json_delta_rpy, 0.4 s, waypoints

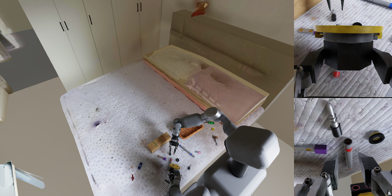R 414 -44 61, -40 48 -78, -76 -65 -1, 33. L 278 64 118, 54 -57 -62, -76 -65 -7, 64. Camera 41 520 1495, 56 -40 -73, -58 -81 0

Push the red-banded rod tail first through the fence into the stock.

{"right": {"position": {"x": -1.7, "y": 5.7, "z": -7.3}, "rotation": {"roll": 0.3, "pitch": -0.1, "yaw": 0.1}, "grip": 0.39}, "left": {"position": {"x": -0.1, "y": 0.0, "z": -0.1}, "rotation": {"roll": 0.0, "pitch": 0.0, "yaw": -0.1}, "grip": 0.50}}
